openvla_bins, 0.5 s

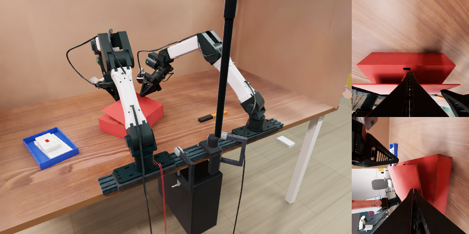R -159 -108 1134, -61 76 -23, 28 47 84, 0. L -267 -84 1090, 17 89 42, 48 -44 76, 0. Camera 565, 0 -87 -49

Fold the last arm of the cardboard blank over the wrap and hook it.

128 128 128 128 128 128 0 132 131 125 127 128 128 0
